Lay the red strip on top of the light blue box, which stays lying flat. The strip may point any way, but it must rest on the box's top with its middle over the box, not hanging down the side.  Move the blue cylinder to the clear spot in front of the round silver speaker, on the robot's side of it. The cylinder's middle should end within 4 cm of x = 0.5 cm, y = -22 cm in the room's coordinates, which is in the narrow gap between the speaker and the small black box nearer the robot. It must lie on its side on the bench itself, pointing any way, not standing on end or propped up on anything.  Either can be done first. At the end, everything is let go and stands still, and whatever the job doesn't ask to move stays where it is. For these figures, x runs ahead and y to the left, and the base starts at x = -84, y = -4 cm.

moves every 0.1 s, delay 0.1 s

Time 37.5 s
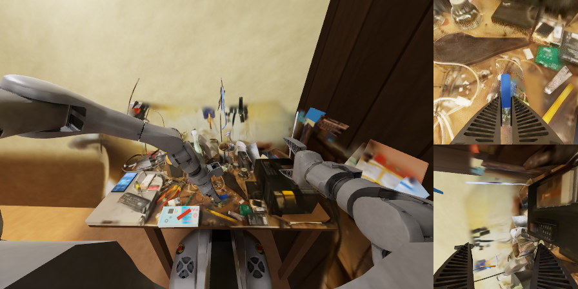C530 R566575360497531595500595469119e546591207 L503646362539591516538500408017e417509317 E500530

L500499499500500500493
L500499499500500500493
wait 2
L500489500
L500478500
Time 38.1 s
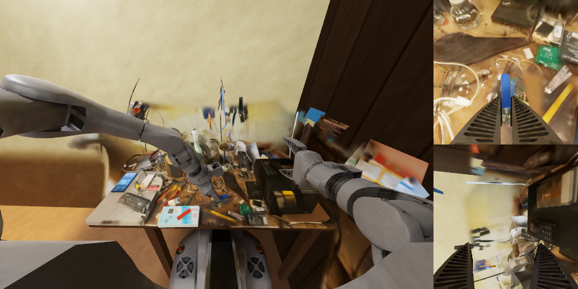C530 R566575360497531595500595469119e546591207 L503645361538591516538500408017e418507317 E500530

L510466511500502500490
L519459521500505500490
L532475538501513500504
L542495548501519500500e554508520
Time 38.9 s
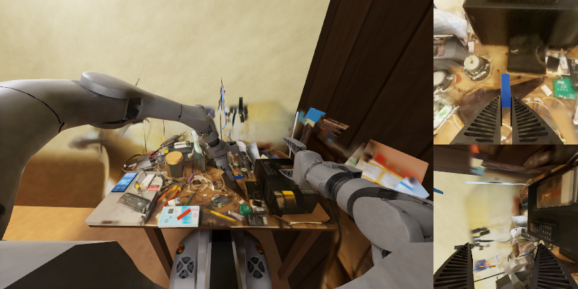C530 R566575360497531595500595469119e546591207 L527633389541591501505499400017e449510325 E500530

L519505513501506500500
L508504502501502500490
hold
L500501500500500500504
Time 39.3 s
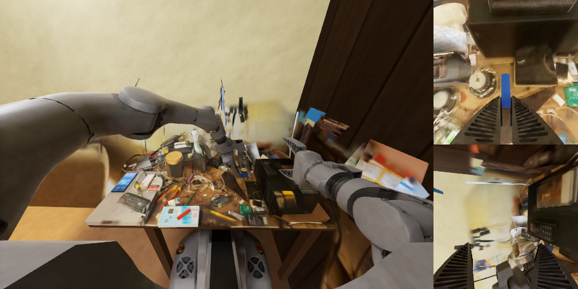C530 R566575360497531595500595469119e546591207 L532634392541591500500500400017e461515325 E500530

L499501501
L499501501500500500490
hold
L500500500500501500504
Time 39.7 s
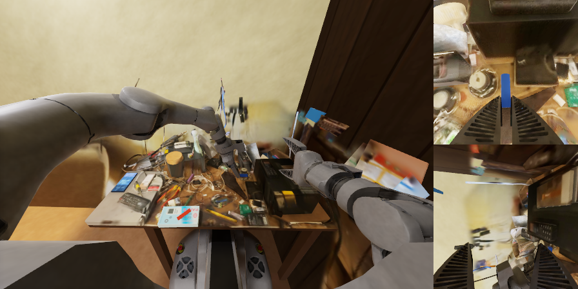C530 R566575360497531595500595469119e546591207 L532634392541591500500500400017e462516325 E500530

L503506500
L507513501
L509520499500500500490
L510524499
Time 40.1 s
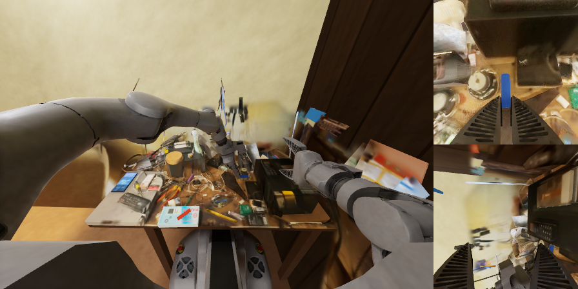C530 R566575360497531595500595469119e546591207 L534639392542591500499500400017e465519325 E500530

L507521499500500499504
L506515497
L502510499
L502507500500500500490
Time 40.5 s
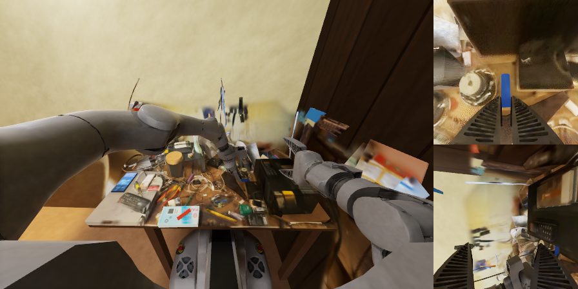C530 R566575360497531595500595469119e546591207 L536645392542591500499500400017e469525324 E500530

L501504499
L501501499500501500504
hold
L500500500500500500490
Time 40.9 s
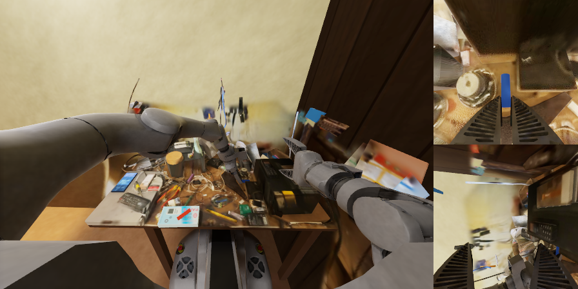C530 R566575360497531595500595469119e546591207 L536646392542591499499500400017e470526323 E500530

hold
L499500500500500501504
L499500500500500501514
L500500500500500500511
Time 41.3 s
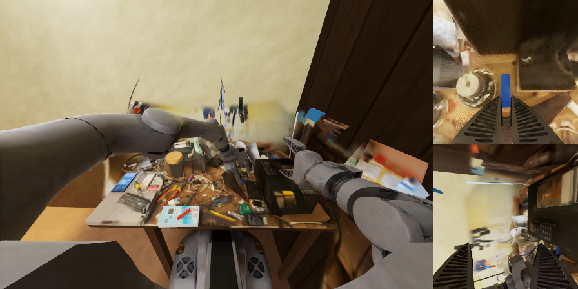C530 R566575360497531595500595469119e546591207 L536646392542591499499500400020e470526323 E500530

L499500500500500500506
hold
hold
hold
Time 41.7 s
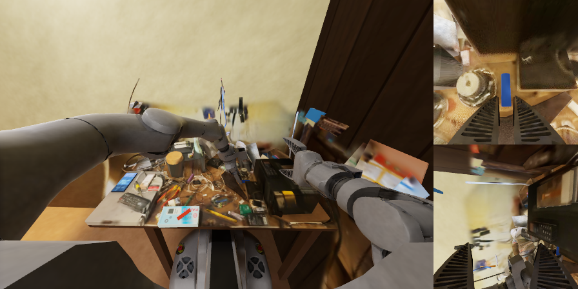C530 R566575360497531595500595469119e546591207 L536646392542591499499500400026e469525323 E500530

L496490500
L491480500
L483462503
L479451504
L480452506
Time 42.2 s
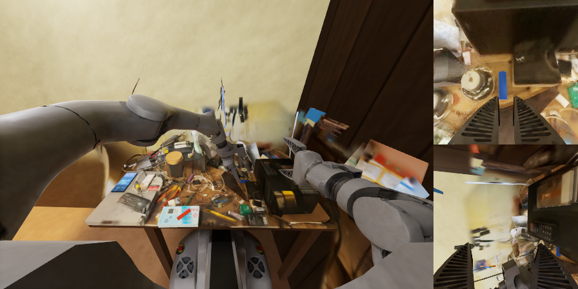C530 R566575360497531595500595469119e546591207 L530635391541591498498499400026e461516325 E500530

L484460505
L492477503
L498490502
L501497499
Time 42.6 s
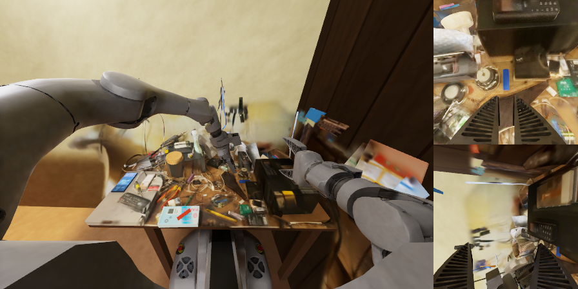C530 R566575360497531595500595469119e546591207 L526625393541591500498500400026e454508325 E500530

L502497499
L502497499
L501498500
hold
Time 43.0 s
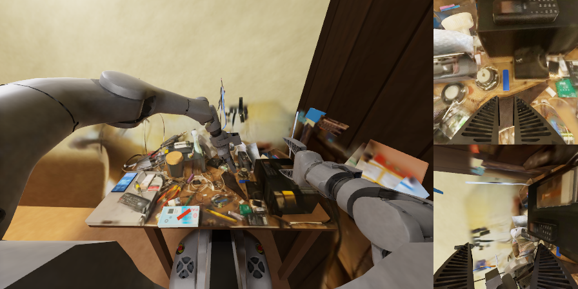C530 R566575360497531595500595469119e546591207 L526625392542591499499500400026e454508325 E500530

hold
hold
hold
hold
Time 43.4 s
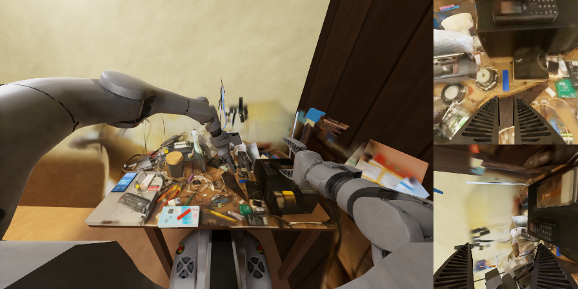C530 R566575360497531595500595469119e546591207 L526625392542591499499500400026e454508325 E500530

hold
hold
hold
hold
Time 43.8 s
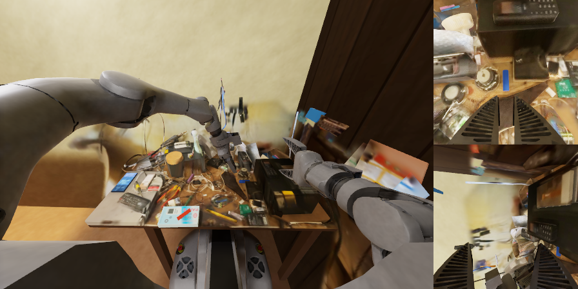C530 R566575360497531595500595469119e546591207 L526625392542591499499500400026e454508325 E500530

hold
hold
hold
hold
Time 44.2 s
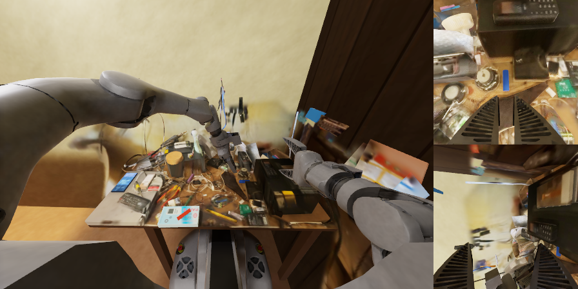C530 R566575360497531595500595469119e546591207 L526625392542591499499500400026e454508325 E500530

done
